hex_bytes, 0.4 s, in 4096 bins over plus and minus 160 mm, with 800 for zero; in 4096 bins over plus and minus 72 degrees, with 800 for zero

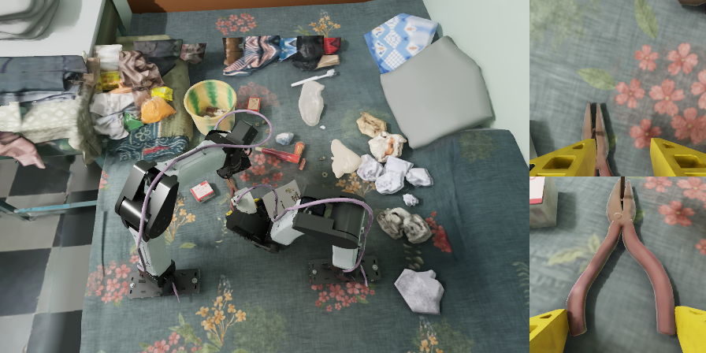R -75 967 379, -35 61 71, 89 -2 46, 69. L -107 906 503, -6 93 37, 93 -8 36, 35. Camera 981, 0 89 46, 100 1 0

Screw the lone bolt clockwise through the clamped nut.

8008008008008008004657F48317F58B16FE4D6AD1
